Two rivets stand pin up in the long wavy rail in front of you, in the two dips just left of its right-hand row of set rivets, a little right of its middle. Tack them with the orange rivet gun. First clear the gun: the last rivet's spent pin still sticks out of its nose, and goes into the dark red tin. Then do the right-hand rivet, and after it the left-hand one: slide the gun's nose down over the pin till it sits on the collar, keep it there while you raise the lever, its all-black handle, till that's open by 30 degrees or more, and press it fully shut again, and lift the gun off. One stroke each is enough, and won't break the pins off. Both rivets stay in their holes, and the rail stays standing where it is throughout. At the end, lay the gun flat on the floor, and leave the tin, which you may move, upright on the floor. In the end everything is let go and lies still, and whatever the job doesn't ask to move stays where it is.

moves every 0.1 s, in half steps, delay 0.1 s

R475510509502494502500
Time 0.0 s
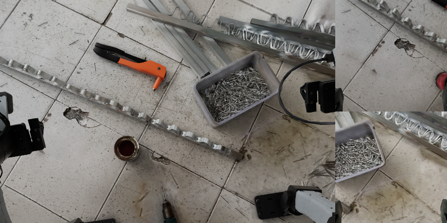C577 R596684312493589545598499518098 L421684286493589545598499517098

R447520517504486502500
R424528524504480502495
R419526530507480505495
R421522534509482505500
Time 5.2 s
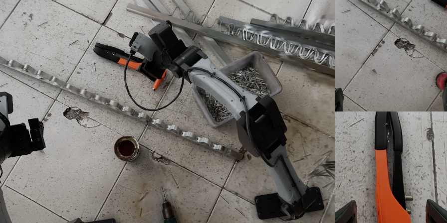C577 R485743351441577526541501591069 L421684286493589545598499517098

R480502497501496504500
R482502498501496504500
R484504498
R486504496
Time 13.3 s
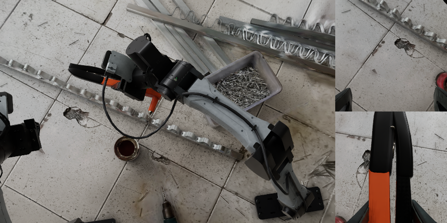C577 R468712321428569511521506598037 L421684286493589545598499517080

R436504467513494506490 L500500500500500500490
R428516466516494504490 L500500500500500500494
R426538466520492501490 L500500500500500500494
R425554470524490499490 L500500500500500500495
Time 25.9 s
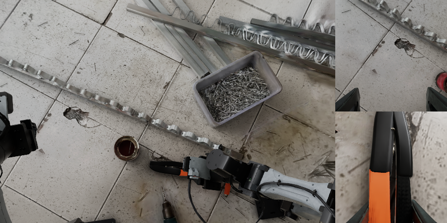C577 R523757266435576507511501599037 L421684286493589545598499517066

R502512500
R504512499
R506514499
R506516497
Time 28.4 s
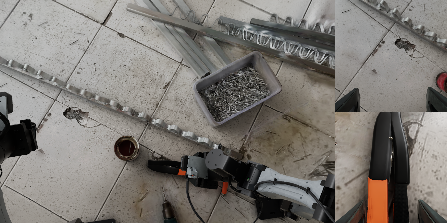C577 R521756267431572508511500599052 L421684286493589545598499517066

R511508495496500485500
R508502497497500477500
R506496499496500467500
R510492499497502459500
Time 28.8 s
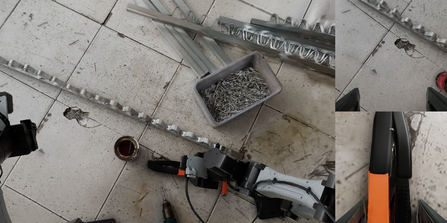C577 R521756267437578506512501599052 L421684286493589545598499517066

R519498494496502449500
R530510490493502443500
R538522489492502436500
R544526490492502434500
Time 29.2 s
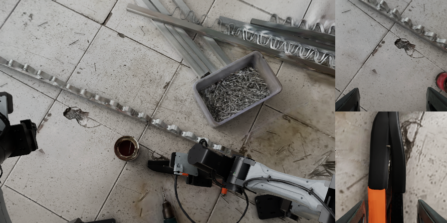C577 R518752268453588505511501599052 L421684286493589545598499517066

R546526488494502435500
R546522490494502437500
R544520490494502437500
R543518492494502437500
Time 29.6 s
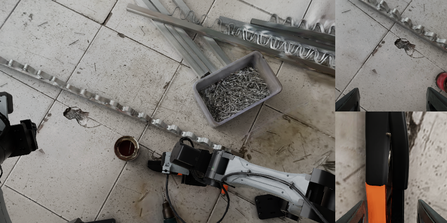C577 R520754268478598501511501599052 L421684286493589545598499517066

R544514490495502443500
R544512488496502449500
R544508488499502462500
R537508491499502474500
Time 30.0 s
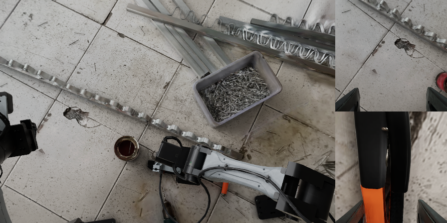C577 R521755267498600499512502599052 L421684286493589545598499517066

R531506492500500482500
R523506495502500486500
R519504496502500488500
R517504496502500488500
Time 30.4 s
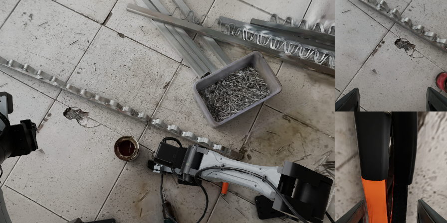C577 R523755267502600498512502599052 L421684286493589545598499517066

R513504496501500490500
R508504497501500494500
R506502499
hold
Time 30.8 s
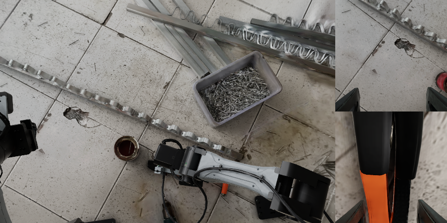C577 R524755266506600499512501599052 L421684286493589545598499517066

hold
hold
R499504496499500492500
R497508494498500484500
R493512493498500486500
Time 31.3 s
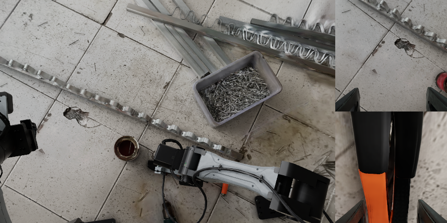C577 R524756266509600498512500599052 L421684286493589545598499517066

R497514494499500492500
R504508497
R504504499
R502502498500500498460
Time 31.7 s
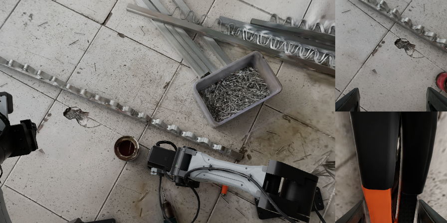C577 R523757266512599498512500599052 L421684286493589545598499517066

R502504498498500498460
R502502498498500498464
R502502496498500498464
R502502498498500498464
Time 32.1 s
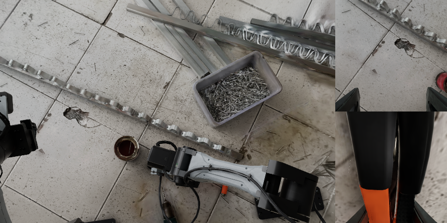C577 R523757266512599499512500599037 L421684286493589545598499517066

R502502498
R502502498
R502502498
R502502498
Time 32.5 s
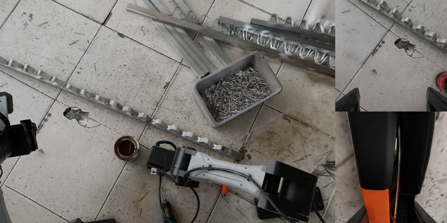C577 R523757266512599499511500599037 L421684286493589545598499517066

R502502498
R502502498
R502502498
R502502498
R502502498
hold
R502502498
hold
R502502498
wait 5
R502480496502498500490
R501456496502496502490
R501426494503494504490
R501398494505492507490
R492386499509490511490
R488370502512488516490
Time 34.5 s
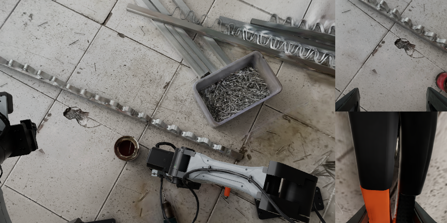C577 R524752264515599497510501599037 L421684286493589545598499517066

R490362503514486518490
R496372503514486516490
R493376507521476521490
R490378513529466526490
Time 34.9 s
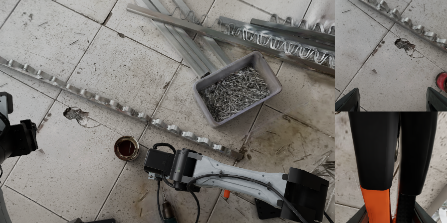C577 R522739263510599500507499600037 L421684286493589545598499517066

R484386518534458531490
R475388523538454537490
R468398528539454539490
R462406531543454542490
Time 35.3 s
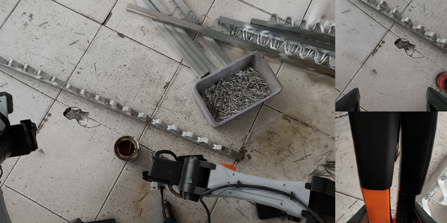C577 R521730263500599511489489599037 L421684286493589545598499517066

R458416531543454544490
R458422531545454544490
R451424532544454546490
R443422533546454550490
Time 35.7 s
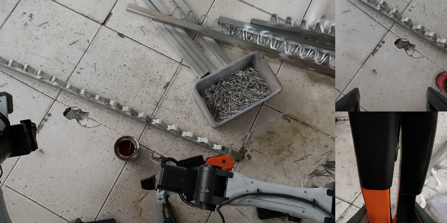C577 R520727264487597520471477593037 L421684286493589545598499517066

R435420532547454555490
R431418533547454557490
R425414533549454559490
R421410532549454561490
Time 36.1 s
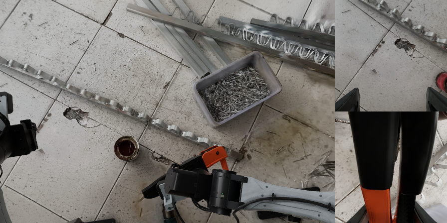C577 R518727264471592525455464582037 L421684286493589545598499517066

R417408534548456563490 L518506500496500498500
R413404533548456567490 L538512503495502495500
R411400533548456569490 L564520504491502491500
R409396531547458571490 L578530502485500488500
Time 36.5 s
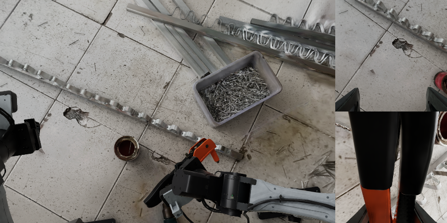C577 R514731265455586526443450565037 L426684287495589545599498514066

R415388531542468566490 L561528498487496490500
R422378528534480561490 L531520492489492493500
R428370527527490558490 L505516491491490495500
R428374529530484562490 L527522493487492494500
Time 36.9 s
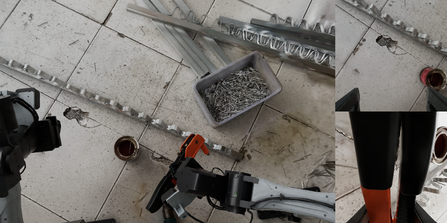C577 R510732265446580525439442554037 L434686288499591542599495513066

R425382531536476565490 L557530495483496490500
R432384529534478563490 L557530495483498490500
R426380529538472567490 L561534494481496490500
R424368526534480565490 L535528492485494492500
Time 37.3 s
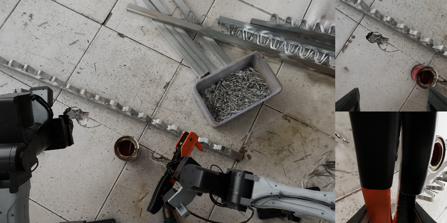C577 R509734266439576523438436545037 L442688289503592539599492512066

R426364525530484562490 L523522491486494496500
R433364522527490558490 L505518491490494499500
R437368522523492555490 L499514490492494499500
R434374526531486560490 L529522492486498496500
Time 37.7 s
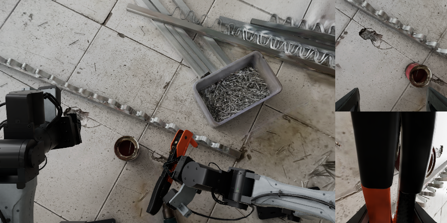C577 R506733266433572521439432540037 L445689289504593537599490514066

R438378526531486560490 L533524492487498494500
R432386526534478563490 L557530495485500492500
R431390521536472565490 L567532499483498490500
R431388519534474563490 L561526500485498492500
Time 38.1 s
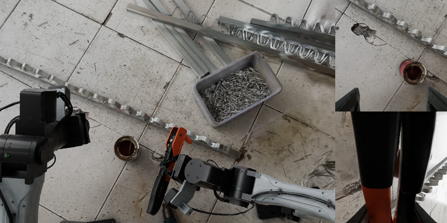C577 R504732267425564518442424531037 L453692289507594532599488512066

R429392517536470563490 L562528502485498490500
R429390515538466565490 L568526503485496488500
R433388516536470565490 L561520500489498491500
R438390514540468568490 L566524503487498490500
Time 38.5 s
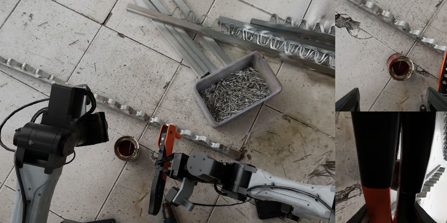C577 R500734269418556511446418519037 L463697289511596525598486512066

R438386510541464570490 L570524505485496490500
R442382511540470568490 L560520506487496490500
R448384509542468568490 L560520506487496492500
R455384506543466570490 L556516505489496494500
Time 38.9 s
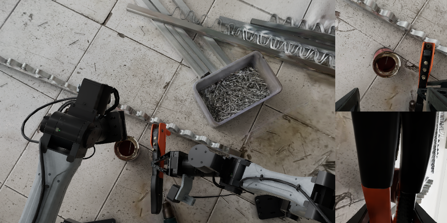C577 R497736269412548502452412508037 L472701290513598517598484514066

R459386507542468568490 L552510503491496495500
R463388505540472564490 L546514502488496496500
R465384504536476561490 L536512501488496498500
R467382504537478559490 L533510498490496499500
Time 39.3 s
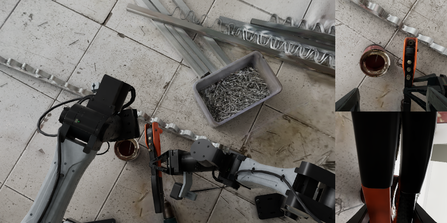C577 R495738269408539494461408499037 L479704291513598513598485515066

R471386504535482557490 L529510496490498499500
R475392505532486552490 L521506495492498499500
R477394505530490548490 L519506496492498499500
R479394507528492546490 L519506496492498499500
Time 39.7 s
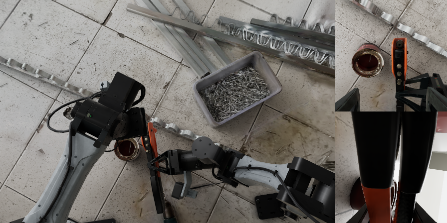C577 R494737269406534490467406494037 L483706291513599510598485516066

R479394509527494544490 L521506495490500499500
R479396509525496544490 L521506493490500501500
R479402509525496542490 L517506492490500501500
R481408510521498537490 L511504489492500501500
